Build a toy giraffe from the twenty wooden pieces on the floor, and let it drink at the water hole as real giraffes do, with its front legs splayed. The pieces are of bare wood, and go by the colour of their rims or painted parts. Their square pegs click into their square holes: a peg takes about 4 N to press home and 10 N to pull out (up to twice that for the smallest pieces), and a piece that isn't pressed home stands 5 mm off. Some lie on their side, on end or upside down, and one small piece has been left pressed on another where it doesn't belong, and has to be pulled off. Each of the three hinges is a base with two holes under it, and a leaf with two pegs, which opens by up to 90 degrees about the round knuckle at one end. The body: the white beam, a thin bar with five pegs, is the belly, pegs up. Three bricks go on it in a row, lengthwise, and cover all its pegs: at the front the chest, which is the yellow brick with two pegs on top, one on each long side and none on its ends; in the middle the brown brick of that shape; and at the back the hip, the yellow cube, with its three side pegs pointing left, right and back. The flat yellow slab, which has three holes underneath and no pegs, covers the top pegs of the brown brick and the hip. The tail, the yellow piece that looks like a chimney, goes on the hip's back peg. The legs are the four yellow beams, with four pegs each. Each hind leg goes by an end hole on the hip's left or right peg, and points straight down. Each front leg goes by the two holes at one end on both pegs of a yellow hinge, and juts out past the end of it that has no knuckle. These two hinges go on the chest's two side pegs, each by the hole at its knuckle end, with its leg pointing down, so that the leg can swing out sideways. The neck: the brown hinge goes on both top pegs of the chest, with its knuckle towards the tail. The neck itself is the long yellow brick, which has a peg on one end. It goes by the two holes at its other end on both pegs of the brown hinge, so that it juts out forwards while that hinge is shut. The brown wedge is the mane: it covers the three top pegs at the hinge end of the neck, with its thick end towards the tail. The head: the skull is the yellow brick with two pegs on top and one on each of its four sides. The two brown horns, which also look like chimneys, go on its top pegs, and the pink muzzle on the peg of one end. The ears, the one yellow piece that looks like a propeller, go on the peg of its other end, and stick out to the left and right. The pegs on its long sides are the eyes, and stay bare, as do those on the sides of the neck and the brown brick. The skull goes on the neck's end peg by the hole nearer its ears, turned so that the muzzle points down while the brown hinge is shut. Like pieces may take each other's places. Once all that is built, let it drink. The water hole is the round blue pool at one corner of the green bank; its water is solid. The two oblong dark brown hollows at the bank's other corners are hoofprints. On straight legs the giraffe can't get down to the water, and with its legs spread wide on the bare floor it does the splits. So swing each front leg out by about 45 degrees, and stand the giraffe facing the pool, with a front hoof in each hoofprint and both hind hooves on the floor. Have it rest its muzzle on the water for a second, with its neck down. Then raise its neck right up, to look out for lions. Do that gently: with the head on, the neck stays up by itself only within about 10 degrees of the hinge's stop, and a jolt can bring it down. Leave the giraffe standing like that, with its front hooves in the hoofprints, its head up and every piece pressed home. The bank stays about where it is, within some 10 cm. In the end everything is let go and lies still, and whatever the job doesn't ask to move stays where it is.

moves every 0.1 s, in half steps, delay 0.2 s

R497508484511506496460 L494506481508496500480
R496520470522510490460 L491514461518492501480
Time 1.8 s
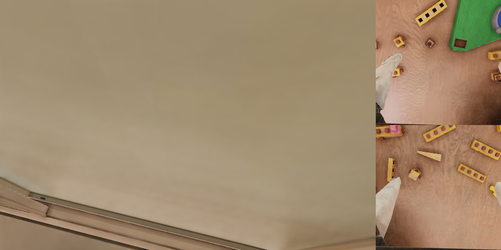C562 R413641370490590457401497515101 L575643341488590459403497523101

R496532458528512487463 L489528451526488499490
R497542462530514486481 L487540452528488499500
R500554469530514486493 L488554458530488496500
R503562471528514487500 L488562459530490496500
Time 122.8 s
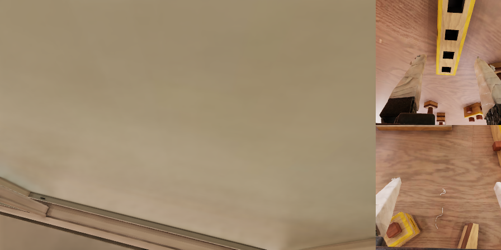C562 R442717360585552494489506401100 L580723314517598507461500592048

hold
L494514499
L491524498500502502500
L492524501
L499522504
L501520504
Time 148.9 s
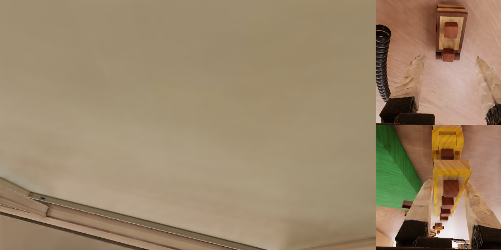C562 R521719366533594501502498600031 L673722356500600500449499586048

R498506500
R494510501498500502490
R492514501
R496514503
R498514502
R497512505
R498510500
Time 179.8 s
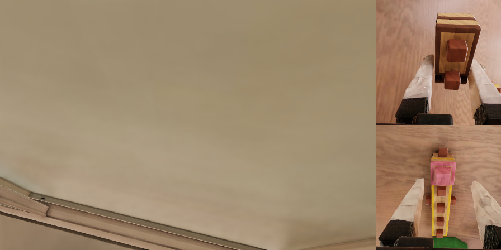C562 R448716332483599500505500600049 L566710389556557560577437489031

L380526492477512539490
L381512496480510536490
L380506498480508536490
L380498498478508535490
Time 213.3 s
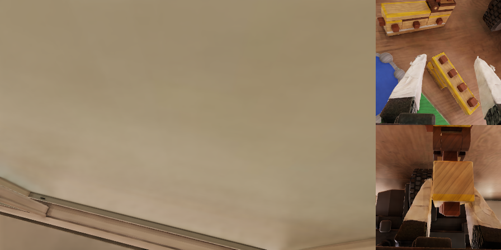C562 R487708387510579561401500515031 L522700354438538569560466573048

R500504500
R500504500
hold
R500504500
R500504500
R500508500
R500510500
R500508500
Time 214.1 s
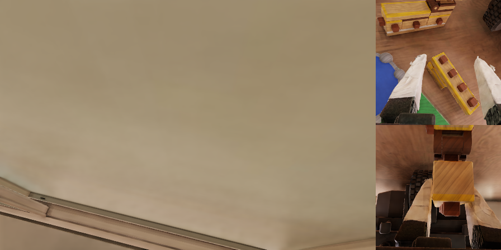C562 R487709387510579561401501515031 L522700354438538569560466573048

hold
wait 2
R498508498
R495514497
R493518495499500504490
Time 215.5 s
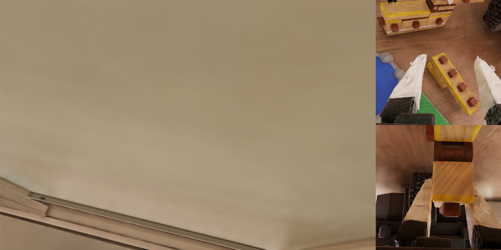C562 R488712386510578562401501515031 L522700354438538569560466573048

R492520491493502505490
R492520491493502505490
R492520491493502505490
R492520491493502505490
R492520491493502505490
R492520491493502505490
R492520491493502505490
R492520491495502505490
R492520491493502505490
R497510496496502503519
R500500500500500500519
R500490498500500500516
R503476493
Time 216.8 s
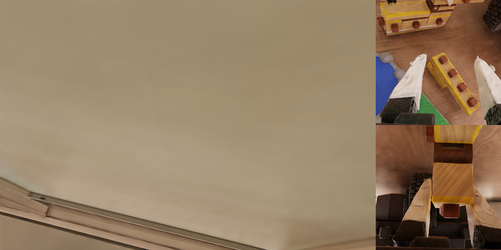C562 R488712386510578561401500515040 L522700354438538569560466573048

R502466487
R501458484
R496456480500500498540
R494458479498500500540
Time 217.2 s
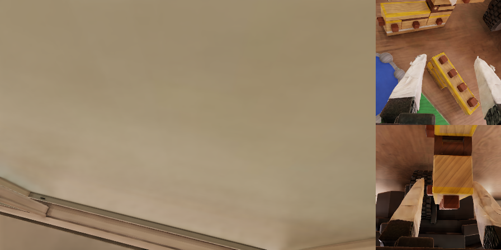C562 R488709386510578562401500515049 L522700354438538569560466573048

R471456475494502503537
R452454470491502504519
R425458461485504505508
R414462453478506504500
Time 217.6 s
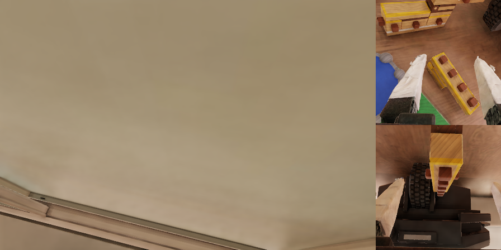C562 R485702383509579561401500514096 L522700354438538569560466573048

R402490453479508506500
R402514455479508506500
R400534456479508506500
R399536462479508506500
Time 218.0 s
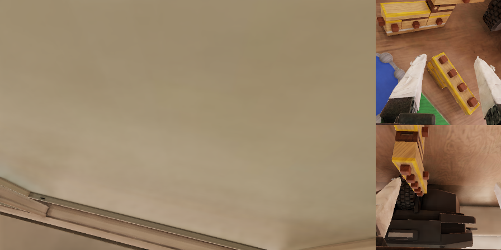C562 R469698375509586550402500517100 L522700354438538569560466573048

R399538462479508508500
R401538462481508508500
R404540463481508506500
R400540466481508508500
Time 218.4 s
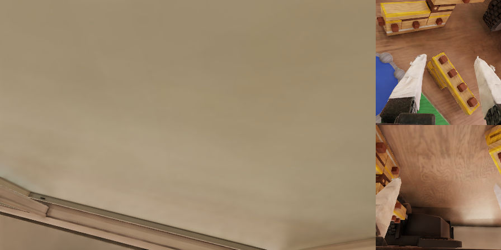C562 R450707367508592537402500521100 L522700354438538569560466573048

R400540468481508508500
R402542464481508508500
R419538471485506507500
R437536481489504504500
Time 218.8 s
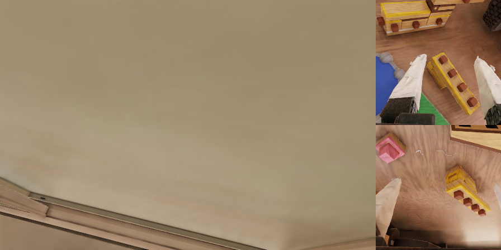C562 R431715359507597523403501525100 L522700354438538569560466573048

R468530490492502501500
R487526498
R499520504
R500516502
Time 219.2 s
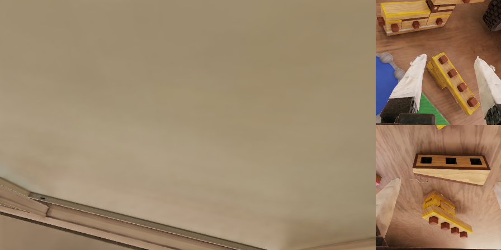C562 R421721355505599516404500527100 L522700354438538569560466573048

R500508500
R500504498
R499500496
R499500496
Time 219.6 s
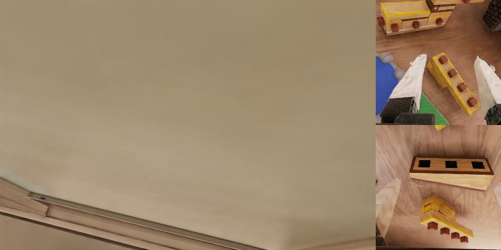C562 R421724356505598517404500527100 L522700354438538569560466573048

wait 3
R496510503
R495520505502500502500
R496520509
R498518509
R500518508
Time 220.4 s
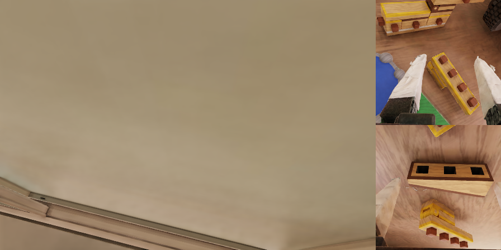C562 R421726356505599516404500527100 L522700354438538569560466573048

R499518506
R499516506
R499514504
R501516504
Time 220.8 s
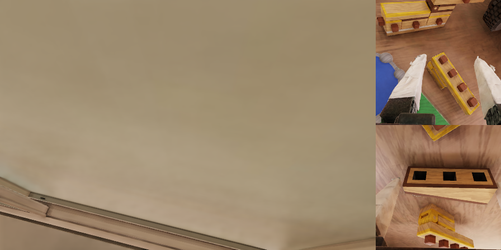C562 R420729357504598517404500527100 L522700354438538569560466573048

R501514504
R501508506500500500460
R501502504500500500460
R501500504500500500460
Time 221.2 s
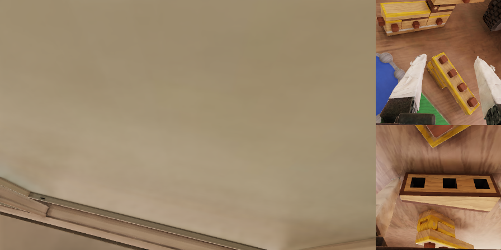C562 R420732357504598517404500527097 L522700354438538569560466573048

R500500502500500500460
R500500502500500500460
hold
hold
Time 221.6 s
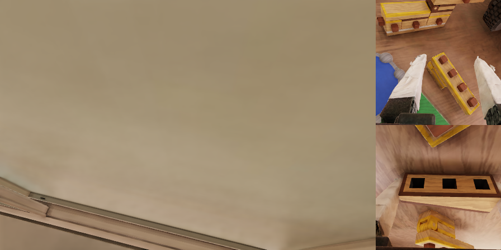C562 R420732357504599517404500527095 L522700354438538569560466573048

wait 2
R502482500
R506464497
R520436498505510495490
R531416492506518491490
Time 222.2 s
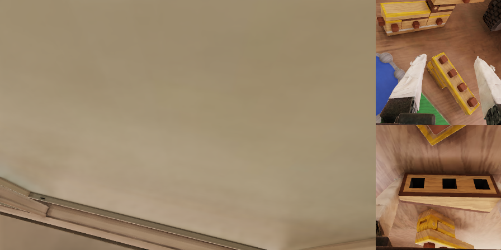C562 R420731358504599517404500527095 L522700354438538569560466573048

R557410489513532483490
R575410488520544478490
R587412486526548477490
R585412484528548478490
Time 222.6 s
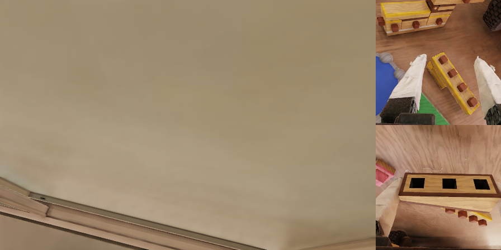C562 R428717358516596524411504545095 L522700354438538569560466573048

R586414482529546480490
R585414484531544482490
R587414486535542481490
R587414486537542483490
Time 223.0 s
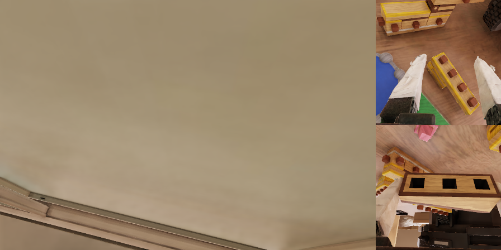C562 R446701358539585535433501574095 L522700354438538569560466573048

R587414488542538484490
R586412490544536484490
R586414490546534483490
R584416494548532485490
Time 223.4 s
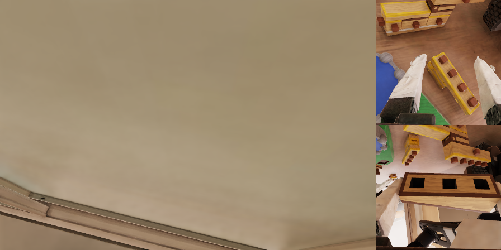C562 R463685357560568543458481589095 L522700354438538569560466573048

R584416494550528486490 L499480492492504500500
R585414496552524486490 L495460485481510497500
R586416494552522486490 L490424469467518496500
R585418496554520486490 L488400456457522498500
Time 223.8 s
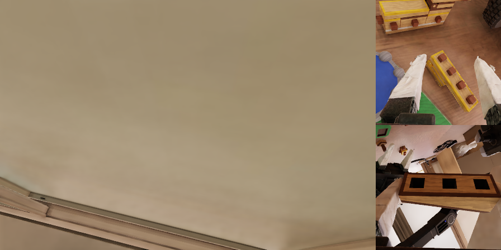C562 R480669355576545547477452585095 L523699354440541569561467572048

R581448499555514488490 L485386444453526499500
R577480500551512488490 L487386441453526499500
R571540501549508491490 L481408455462522501500
R566582504549504491490 L482432467472518501500
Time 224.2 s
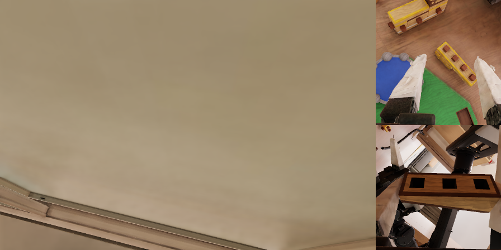C562 R497656354586519547482424563095 L522683348456563564573482566048

R564608506550502497490 L484470491486510501500
R563612512552500496490 L485498505494502501500
R553590512542498494490 L494508509
R541572513532498496490 L500506508
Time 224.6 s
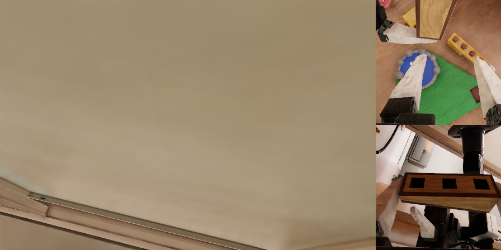C562 R510668352589497545478410537095 L519672344463573558579493560048

R522538510518498499490 L501502504
R509514504506498501490
hold
R499496496
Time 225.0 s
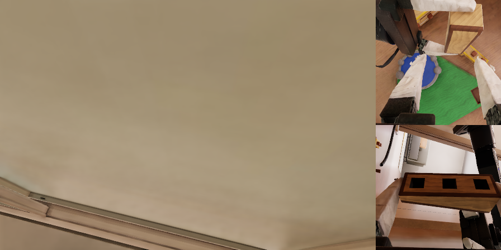C562 R517680354589487545476405520095 L519673344463573557579493560048

R497494496
R497494496
R498496498
hold
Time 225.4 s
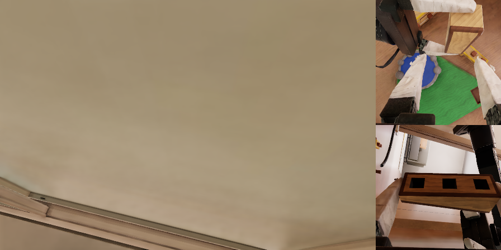C562 R517680354588487545476405520095 L519673345463573557579492560048

hold
hold
hold
hold
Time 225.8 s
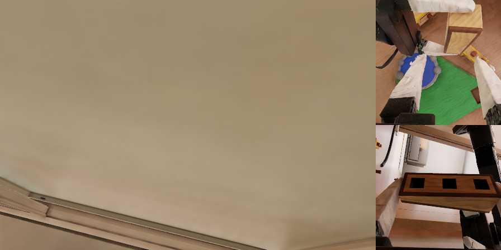C562 R517680354588487545476405519095 L519673345464573557579492560048

L500510512500502500500
L501522524498504502500
L504528534
L506528533500504498500
L504520522
L497516517
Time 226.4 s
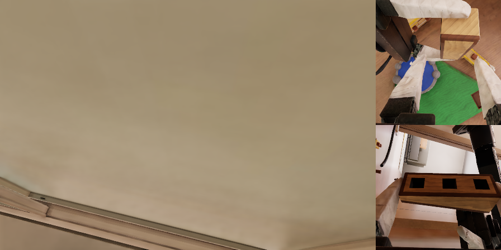C562 R517680354588487545476405519095 L518677348463574557580494560048

L493514516
L493514516
L496508511
L498508509
